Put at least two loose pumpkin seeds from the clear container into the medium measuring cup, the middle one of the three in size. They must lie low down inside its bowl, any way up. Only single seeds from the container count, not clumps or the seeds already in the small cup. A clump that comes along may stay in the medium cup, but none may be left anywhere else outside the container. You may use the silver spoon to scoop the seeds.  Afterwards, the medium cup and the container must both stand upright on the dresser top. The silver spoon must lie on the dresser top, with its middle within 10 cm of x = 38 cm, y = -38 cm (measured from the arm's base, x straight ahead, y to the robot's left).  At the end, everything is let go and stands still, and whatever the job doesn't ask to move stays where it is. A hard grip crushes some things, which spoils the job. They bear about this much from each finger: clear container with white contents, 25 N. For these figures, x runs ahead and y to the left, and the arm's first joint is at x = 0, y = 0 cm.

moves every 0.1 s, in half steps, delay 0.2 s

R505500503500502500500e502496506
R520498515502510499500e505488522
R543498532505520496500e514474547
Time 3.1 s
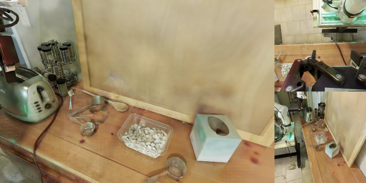C535 R417556334505595470412518544088e342497260

R575496553509532495500e526458579
R608498570512546496500e542444612
R640506584513556497500e564436640
R670518587515566496500e592436659
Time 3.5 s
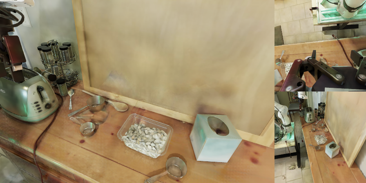C535 R424556338505596474418519554088e344494266

R699534588515572496500e619446668
R723552579515578496500e645460668
R737570565516580498500e666480659
R748588547516582498500e684500643
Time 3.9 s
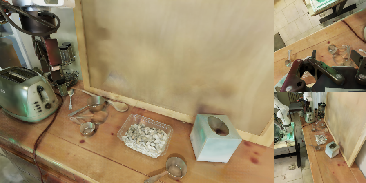C535 R450561349502598482442516580088e356487284

R749600525518580496500e691522620
R741610506518578496500e689540595
R725612486518574496500e680552570
R701606474515568496500e662560548
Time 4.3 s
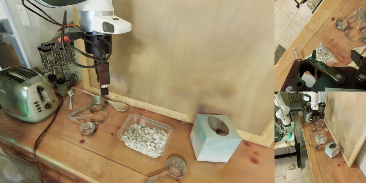C535 R484576352499600491479509597088e379487301

R670594470515558496500e640562530
R634574479513546497500e610554517
R592546491510532497500e576542509
R557518504507520499500e545526505
